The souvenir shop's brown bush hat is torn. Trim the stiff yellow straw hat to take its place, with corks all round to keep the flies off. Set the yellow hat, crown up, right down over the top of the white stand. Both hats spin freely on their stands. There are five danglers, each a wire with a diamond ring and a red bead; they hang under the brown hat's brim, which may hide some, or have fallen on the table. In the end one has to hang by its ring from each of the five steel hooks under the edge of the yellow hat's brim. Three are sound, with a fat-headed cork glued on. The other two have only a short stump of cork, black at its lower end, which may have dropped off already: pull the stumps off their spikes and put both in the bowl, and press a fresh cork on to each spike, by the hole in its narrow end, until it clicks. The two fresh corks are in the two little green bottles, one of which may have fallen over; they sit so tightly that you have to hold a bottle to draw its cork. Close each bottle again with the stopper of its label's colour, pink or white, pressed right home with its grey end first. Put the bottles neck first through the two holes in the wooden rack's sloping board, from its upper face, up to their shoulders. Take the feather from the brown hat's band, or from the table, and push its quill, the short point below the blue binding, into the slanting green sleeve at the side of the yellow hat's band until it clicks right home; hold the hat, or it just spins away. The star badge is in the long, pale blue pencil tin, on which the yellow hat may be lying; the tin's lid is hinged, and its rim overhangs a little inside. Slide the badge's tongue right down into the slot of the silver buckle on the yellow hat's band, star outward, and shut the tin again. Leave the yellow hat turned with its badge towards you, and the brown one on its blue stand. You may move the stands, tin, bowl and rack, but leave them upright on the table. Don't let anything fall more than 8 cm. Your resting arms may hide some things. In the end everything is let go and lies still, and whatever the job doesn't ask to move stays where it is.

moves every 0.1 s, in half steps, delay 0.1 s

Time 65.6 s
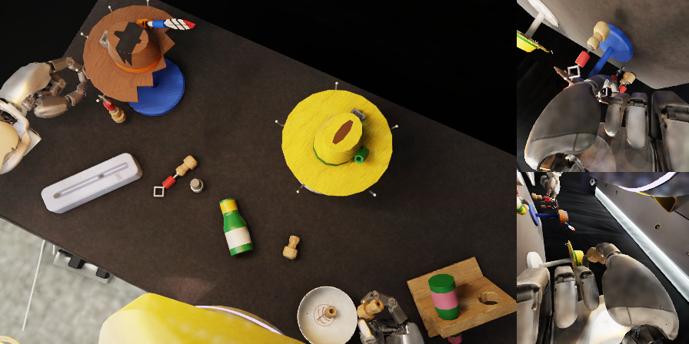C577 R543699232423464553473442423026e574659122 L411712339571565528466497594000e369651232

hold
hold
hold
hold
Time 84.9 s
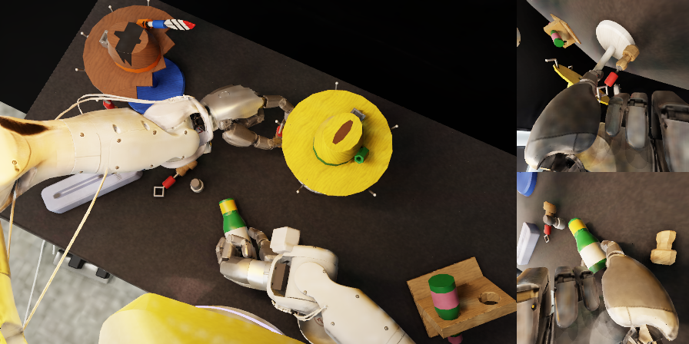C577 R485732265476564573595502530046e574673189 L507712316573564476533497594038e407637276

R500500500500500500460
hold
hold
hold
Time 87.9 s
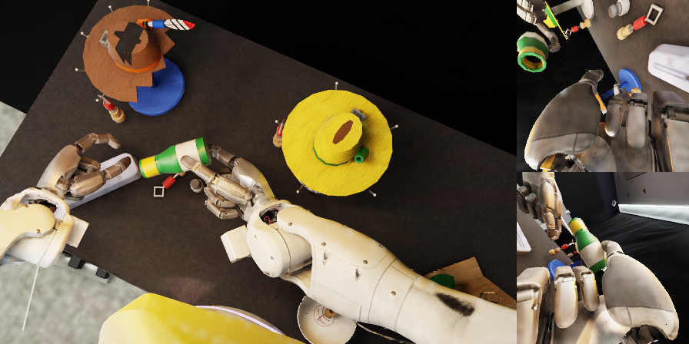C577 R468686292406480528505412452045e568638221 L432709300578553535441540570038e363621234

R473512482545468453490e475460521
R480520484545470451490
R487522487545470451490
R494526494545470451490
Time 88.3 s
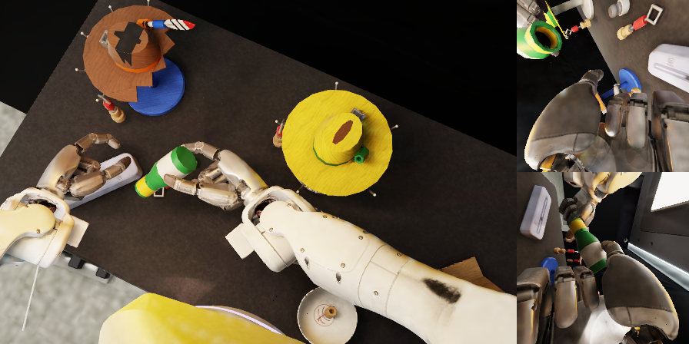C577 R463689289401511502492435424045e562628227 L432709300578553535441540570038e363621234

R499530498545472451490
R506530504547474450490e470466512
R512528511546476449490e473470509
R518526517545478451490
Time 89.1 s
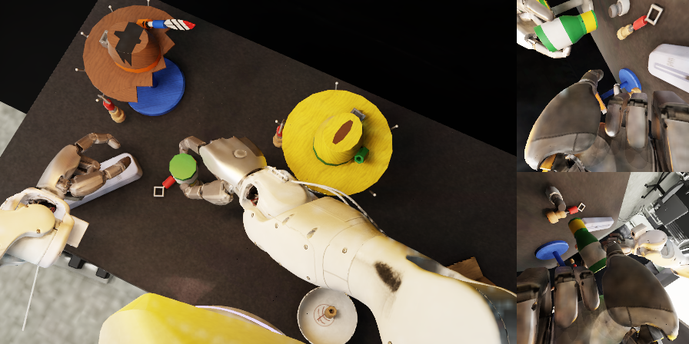C577 R467700293434575498501498400045e546612232 L432709300578553535441540570038e363621234

R503540503
R501522502
hold
hold
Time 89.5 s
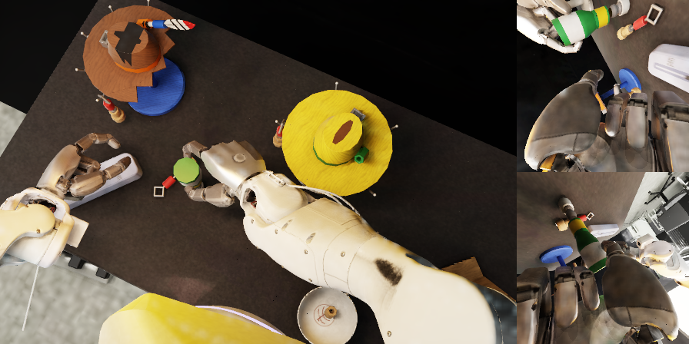C577 R468707294435576499502500400045e548620233 L432709300578553535441540570038e363621234

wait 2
R499506498497500499490
R499516496495498497490
R499518498e514530497
R500514500e521536495
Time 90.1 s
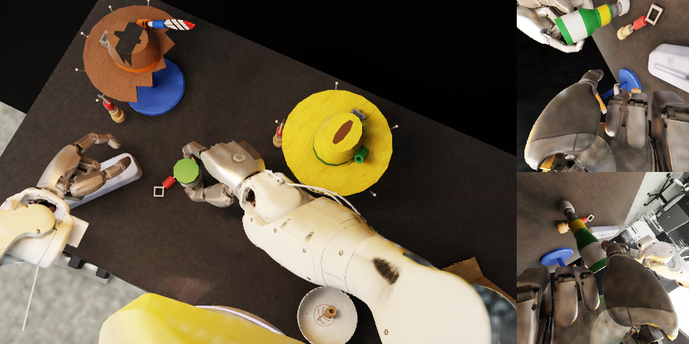C577 R468709293436577497503499400045e548621233 L432709300578553535441540570038e363621234

R503514501
R500516500
R500516500
R500516500e518536492
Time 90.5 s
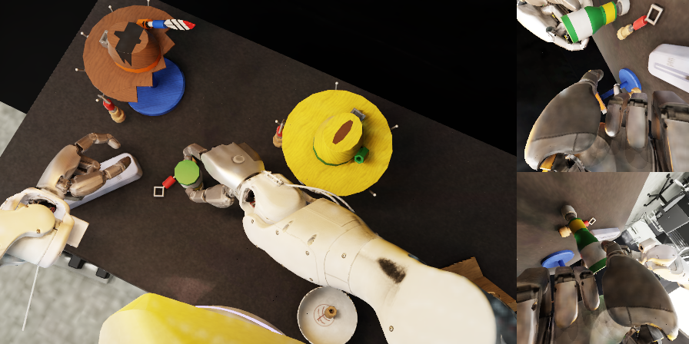C577 R468712294436577497502498400045e550627232 L432709300578553535441540570038e363621234

R500518500e522542490
R504522501
R502516499
R501512497
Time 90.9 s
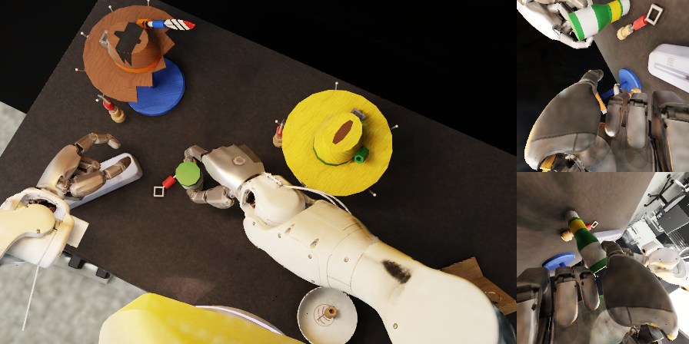C577 R468715294436577497502498400045e552633231 L432709300578553535441540570038e363621234

R500510500e512526492
R500510500e515532489
R504508499
R506508498
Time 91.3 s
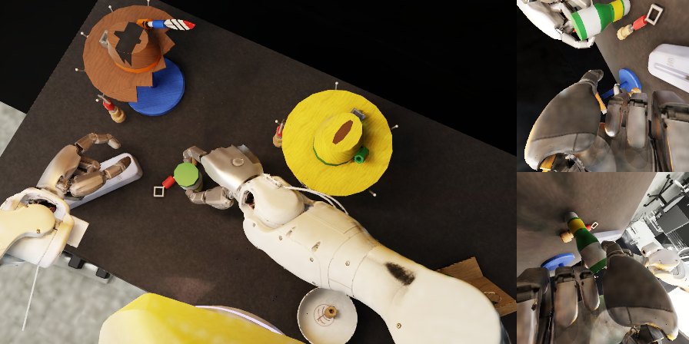C577 R467716294435576497503499400045e554637230 L432709300578553535441540570038e363621234

R506508498
R506508498
R506508498
R506508498
R506508498
R506508498
R506508498
R504508499
R504508499
R506508498
R506508498
R506490498 L494500502504498507500
R506472498 L489500506508494516500
R506450500 L475490513517486524500
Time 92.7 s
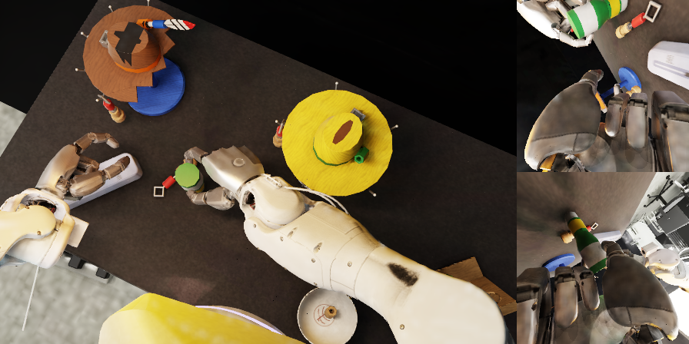C577 R468715293436577497503498400045e555635229 L431709300575555537439536570038e363621233

R510442499497502499490e532474489 L462480519527480529500
R536436494493504498490e552468478 L450482538533484523500
R561434488489504498490 L441480562544486519500e487596418
R581428483485506499490 L455508572541500507500e501602447
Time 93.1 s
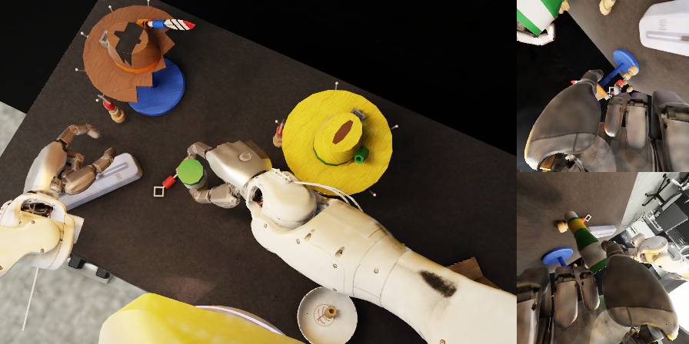C577 R473702292437577494502494400045e563628226 L422706306561558554428512568038e362627228

R590424478482506498490 L474536574528516497500e514598480
R599428479482508496490 L489530554518518496500
R599436479481508494490 L494518532509510497500
R602450478479508488490 L496510514504504499500
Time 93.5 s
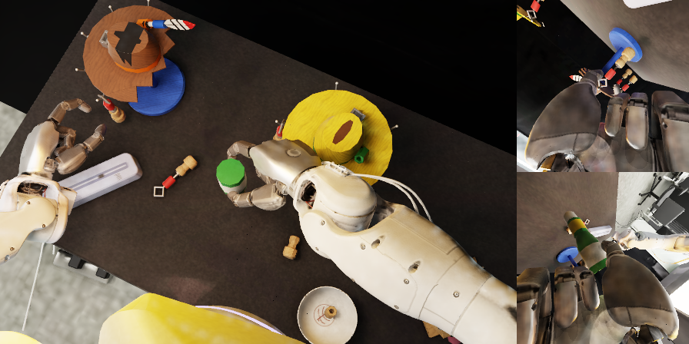C577 R495686286439578486496479402045e577614214 L416712319566547558435498576038e364643222

R606462477480510486490 L499502504
R611480479481512481490
R616490480480512477490
R618500479479514475490
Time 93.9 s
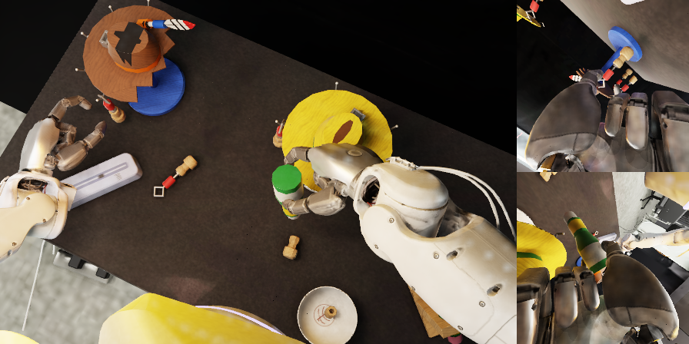C577 R516681282447582479486467407045e584605204 L416712320566547559435498576038e364645222

R619508478480514473490 Le499492511
R619510478480514471490 Le499490511
R620510480480514471490
R618514479478514474490
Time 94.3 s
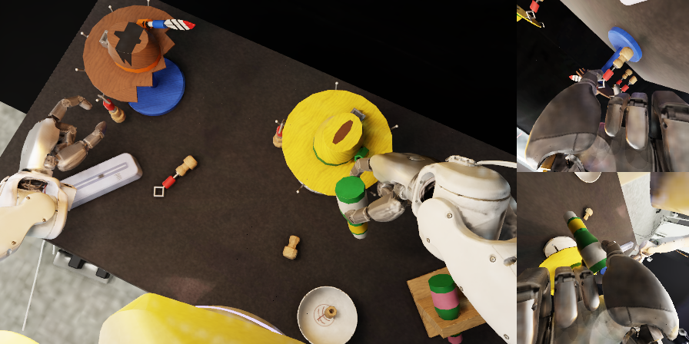C577 R542682277463588470469457415045e587600198 L416713320566547558435498576038e364644223

R617520477478516474490
R613530479481518475490
R611538477483518476490
R608550476485520480490
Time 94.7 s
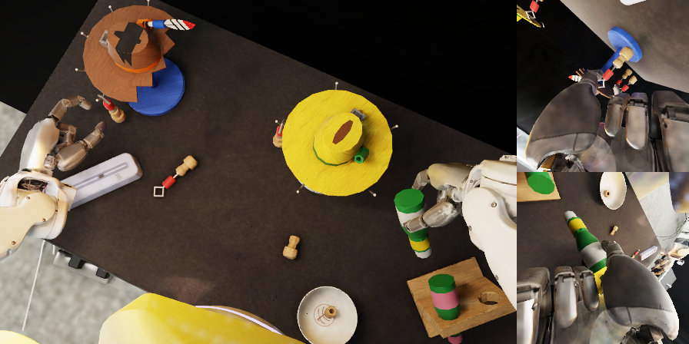C577 R568687272475588460450453427045e587600197 L416713320566547558435498576038e364644223

R604558477485522482490
R600562477485522482490
R599566475485522482490e494524525
R582558474489518485490e493520522
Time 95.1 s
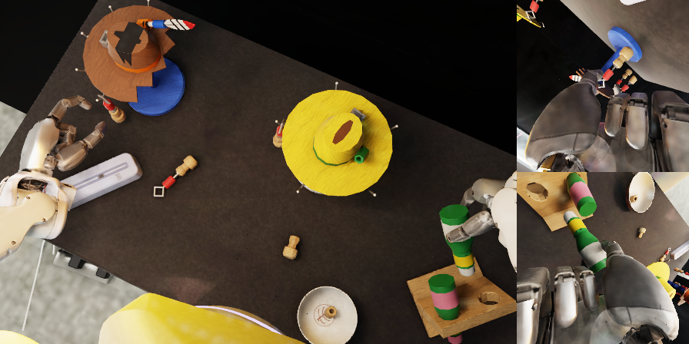C577 R591700267481587455433455442045e588604199 L416713320566547558435498576038e364644224

R563546474492514490490
R537532473496508495490
R519522468
R507510483
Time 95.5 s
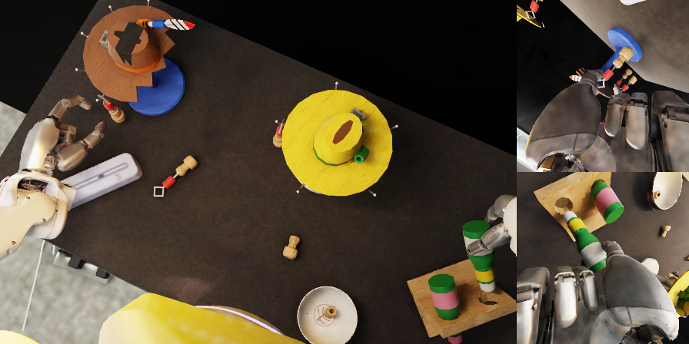C577 R602709260482586452425457449045e588608201 L416713320566547558435498576038e364644224

R503500495e497494503
hold
hold
hold
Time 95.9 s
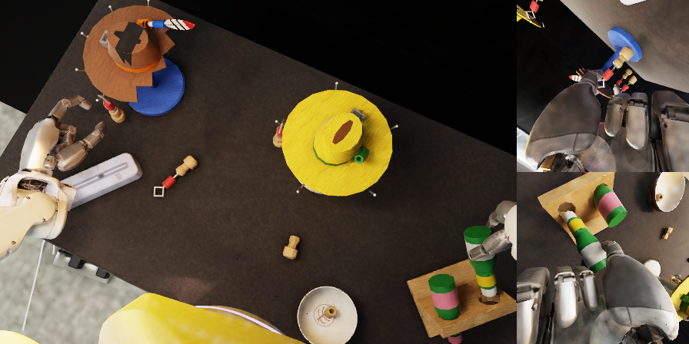C577 R603709259483586452425457450045e588607200 L416713320566547558435498576038e364644224

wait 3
R505506490503500501490
R509512482505500503490
R509512478
R509512478
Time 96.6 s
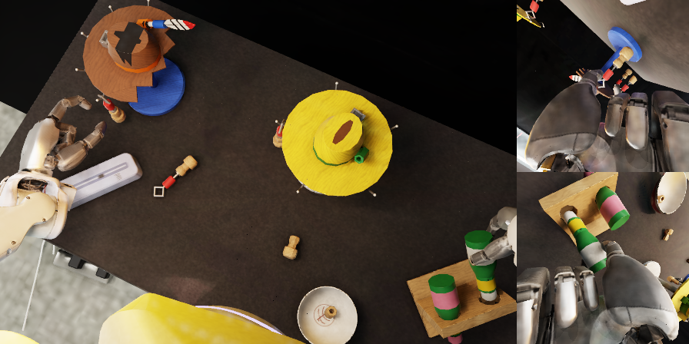C577 R604711257482587454426457449045e589608197 L416713320566547558435498576038e364644224

R510512480
R508512480
R509512478e502494493
R509514476e502494493
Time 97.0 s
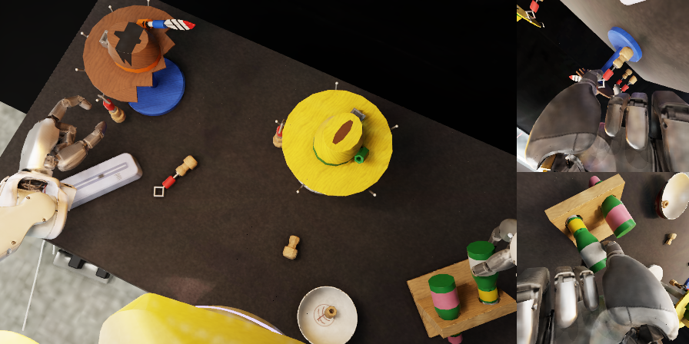C577 R605714252481587454426457449045e591608194 L416713320566547558435498576038e364644224

R510516473
R511516471
R507512478
R504506488
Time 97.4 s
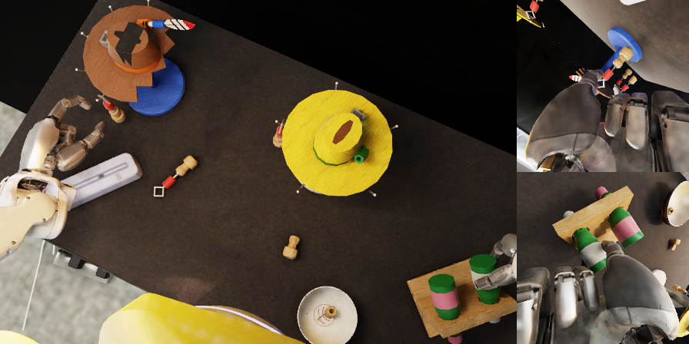C577 R608717246482587454426457449045e592608192 L416713320566547558435498576038e364644224

R505506490
R505506490
R502504493
hold
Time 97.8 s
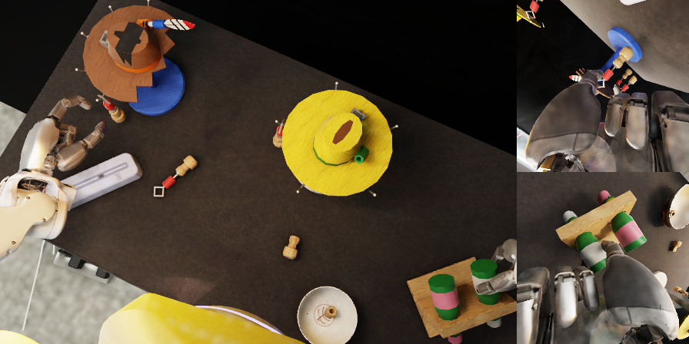C577 R608718244481587454426457449045e593608191 L416713320566547558435498576038e364644224

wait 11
R501502497500500500514
R503502495500500500508
R503502495499500498521
R500500500499500498517
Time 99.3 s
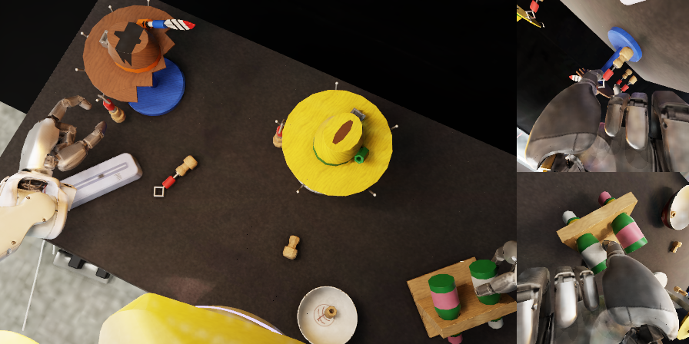C577 R608718244481587454426457449052e593608190 L416713320566547558435498576038e364644224

R501500502500500500508
hold
hold
hold
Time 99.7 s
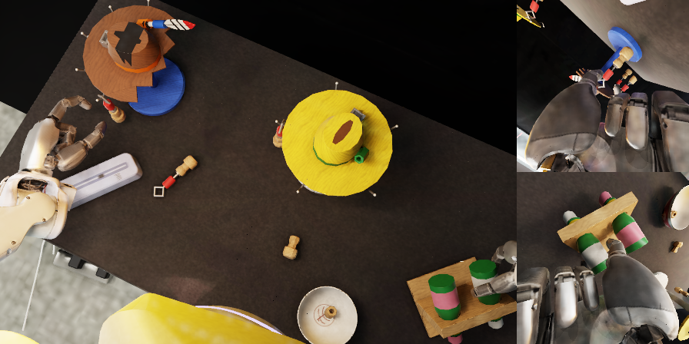C577 R608718244482587454426457449064e593608190 L416713320566547558435498576038e365645224

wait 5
L508502510
L516502522
L522502526
L524504526
L522506522
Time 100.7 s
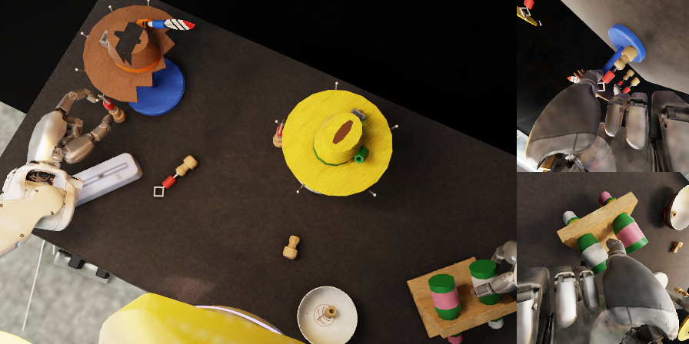C577 R608718244482587454426457449064e593608190 L420713324566547559435498576038e366647226

L519504519
L510502509499500498461
L503500501500500500461
L500500500500500500490
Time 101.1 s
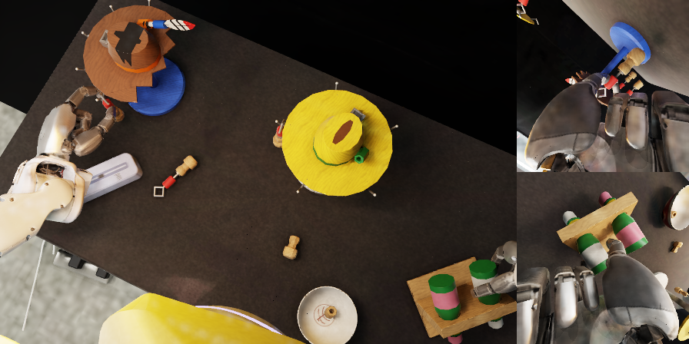C577 R608718244482587454426457449064e593608190 L423714328566546559435498576012e368650228

L500502500500500500492
L502502499500500500492
L502502499500500500492
hold
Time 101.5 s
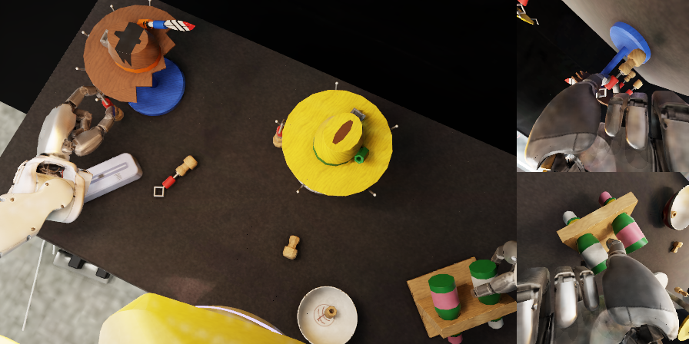C577 R608718244482587454426457449064e593608191 L423714328566546559435498576011e368650228

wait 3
R499486511
R499472523
R495456542504498501500
R490446552507494502500
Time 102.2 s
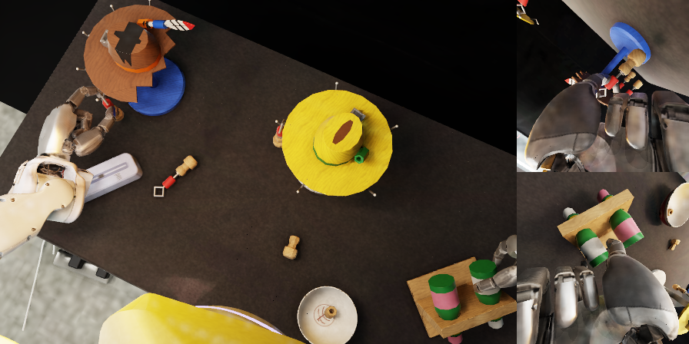C577 R608714247482587454426457448064e592606191 L423714328566546559435498576011e368651228

R466456554527478506496
R442468553547464507500
R433470552552460510493
R432470555554460511495
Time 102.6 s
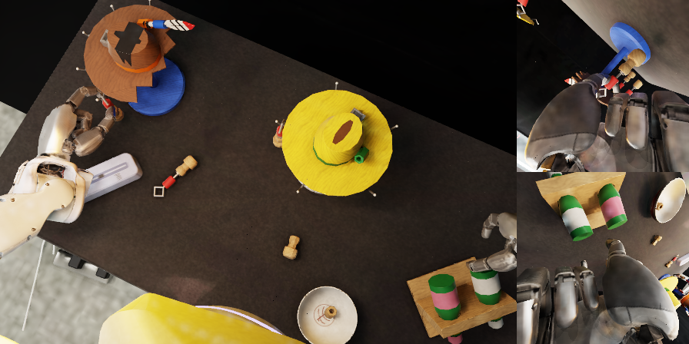C577 R599705260485595474440470426061e593603186 L423714328566546559435498576011e368651228

R432470555556458510494
R433470552556458509495
R431472553556458509493
R431474553554458511500
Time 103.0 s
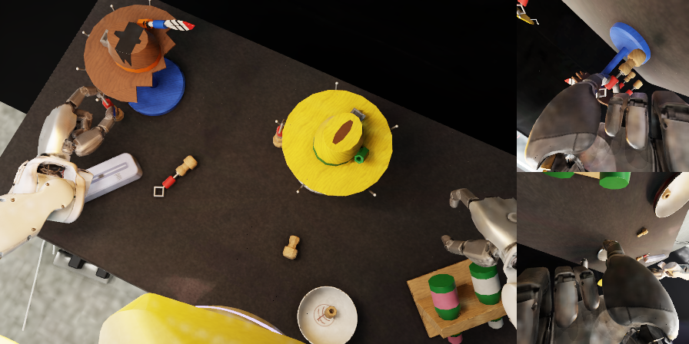C577 R584698272481598511469504405050e596606179 L423714328566546559435498576011e368651228

R431474553554458511494
R431474553554458509500 Le501506491
R433476550551458508495 L496488495e495492491
R438480547549462509500 L492476490
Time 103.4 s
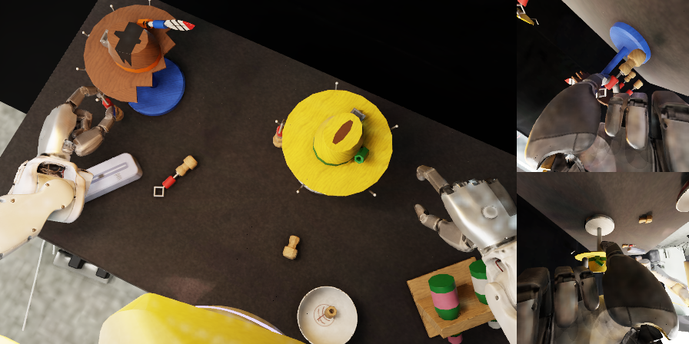C577 R568691285465584541498543410040e596613183 L423713327566546559435498576011e367650227

R449504536532474506500 L485474482
R461528528515486501500 L480476473
R467532515506494500500e495546516 L485480463501504502492
R472530505e500542500 L493484456501508502492
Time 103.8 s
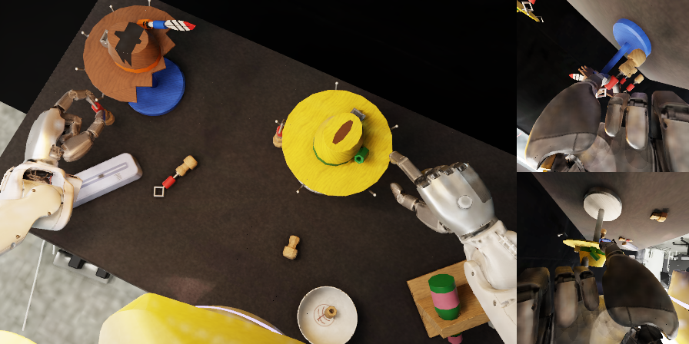C577 R558692292455573551511561422037e594622192 L420708322567546558435498576011e364643226

R478518491 L540484450497520505492
R472504480 L583482446496530508492
R464500474 L602480444499536509492
R454500471e509512471 L605480443500538506492
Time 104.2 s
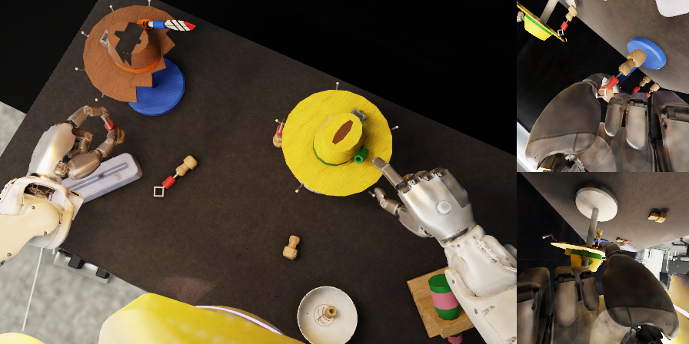C577 R552695289455573551511561422037e595626190 L431705311574550546449497586011e363635227

R447500474e510520473 L610478456500538513492e510482543
R445500476 L614478470503536520492e524466578
R440500485 L621474489500534519492
R441500493 L621472503496534518492e511600482
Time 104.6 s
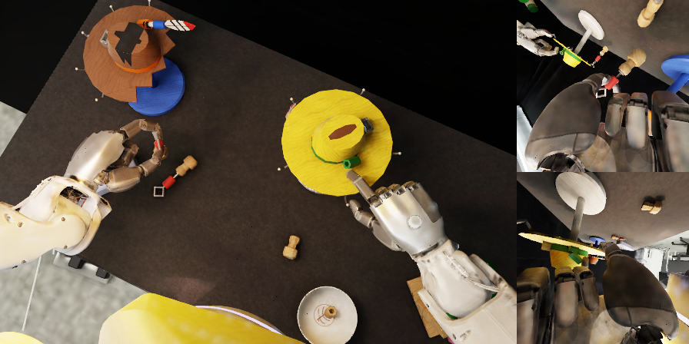C577 R538695284455573551511561422037e596628188 L457700303577560522478493597011e367636236

R437500500 L613478515497526503492
R465500501e497518505 L570492519498516494492
R491500499e501516491 L525502511497504497492e540612438
L501500504
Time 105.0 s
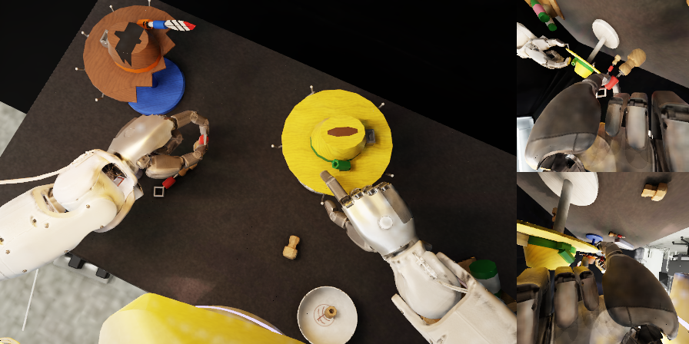C577 R530695284455573551511561422037e595630190 L472698305578562510492495600011e372659228

L499498503
hold
hold
hold
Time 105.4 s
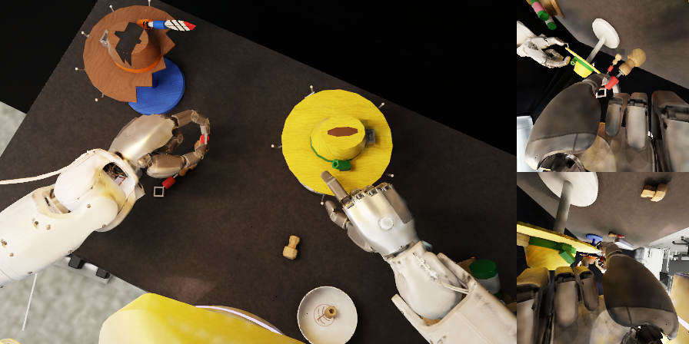C577 R531695284455573551511561422037e595630189 L473698305578562510491496600011e373662226

hold
hold
hold
hold
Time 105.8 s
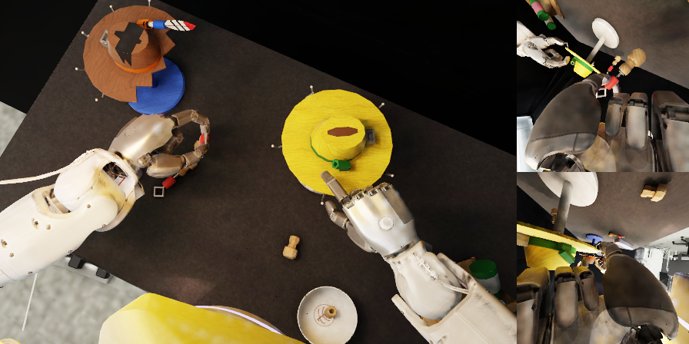C577 R531695284455573551511561422037e595630189 L473698305578562510491495599011e373662226

hold
hold
hold
hold
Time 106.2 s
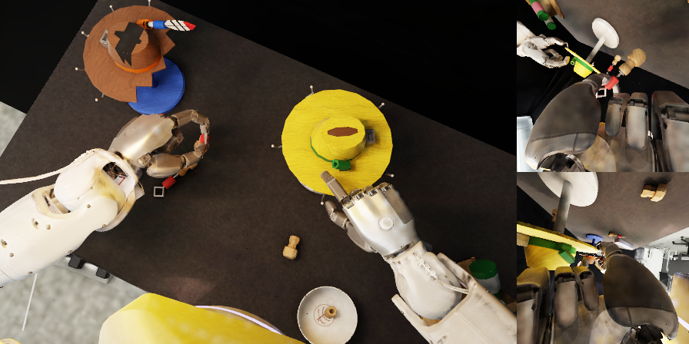C577 R531695284455573551511561422037e595630189 L472698305578562510491495599011e373662225

hold
hold
hold
hold
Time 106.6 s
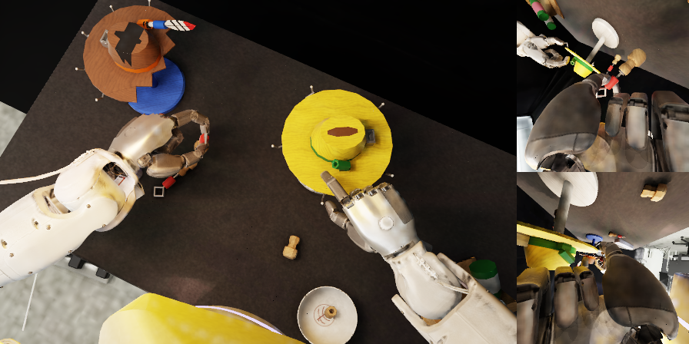C577 R531695284455573551511561422037e595630189 L472698305578562510491495599011e373662226

hold
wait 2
L496500499e496492501
L483500499499502496492e484472508
L470496498496504495492e471444514
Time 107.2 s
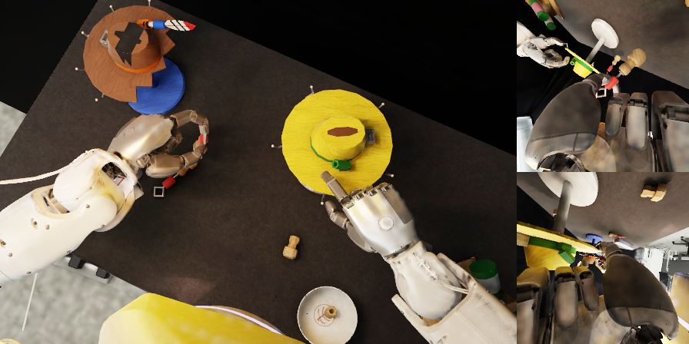C577 R531695284455573551511561422037e595630189 L472698305578562510491496600011e372659226

L461492496496504495492e466420524
L460486499496504493492e469400538
L467482503498504494492e481392551
L480478505501504496492e496388563
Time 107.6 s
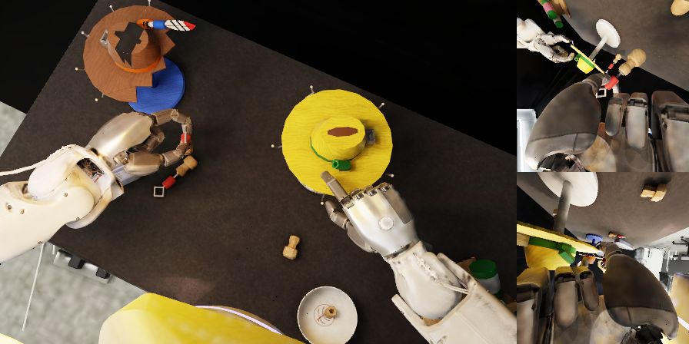C577 R531695284455573551511561422037e595630189 L464696305582558506494499600011e367642233

L495480504499504496492e516396571
L510486503499506496492e530408576
L523494501501506496492e542428574
L526494502503506497492e544450561
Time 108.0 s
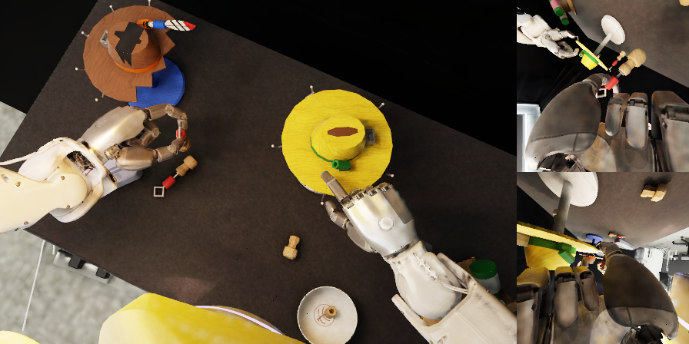C577 R531695284455573551511561422037e595630189 L464692306584554503497500600011e370622247

L524502496e537466547
L514502497e524480528
L506502498e510492511
hold
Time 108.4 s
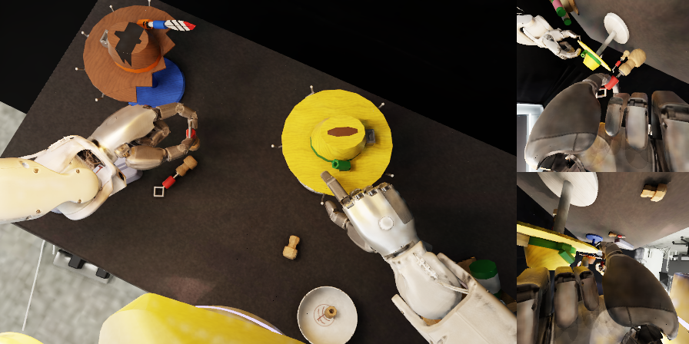C577 R531695284455573551511561422037e595630189 L468692305584554501499499600011e376615256

hold
hold
hold
R482500504 L514506510501508502492
R466502505 L529514518501514504492
